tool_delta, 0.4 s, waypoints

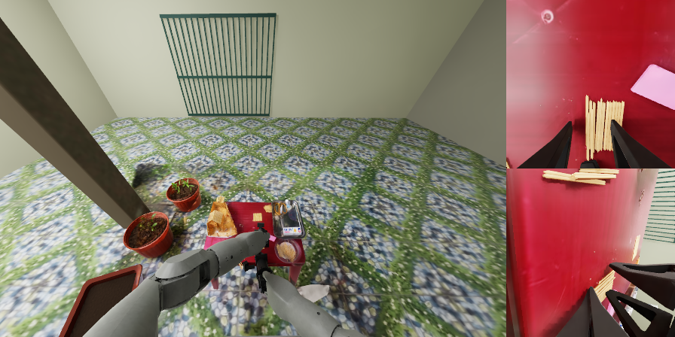R 34 971 361, -12 55 83, -8 -84 54, 0. L 37 964 415, -1 97 26, 100 2 -4, 41. Base. Camera 979, 0 64 77, 100 0 0

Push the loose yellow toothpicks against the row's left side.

R496505507500500500500 L500500500500500500501
